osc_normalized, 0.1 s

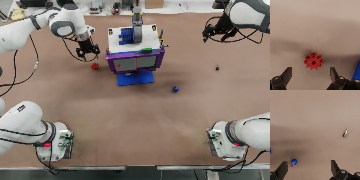R 445 -388 331, 0 0 -100, 1 -100 0, 86. L 494 328 94, -25 -6 -97, 25 -97 0, 78. Camera -51 23 935, 35 0 -94, 0 -100 -1

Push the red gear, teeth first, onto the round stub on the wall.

[0.000, 0.000, 0.000, 0.000, 0.000, 0.000, -1.00, -0.001, 0.002, -0.001, 0.000, 0.000, 0.000, -0.82]
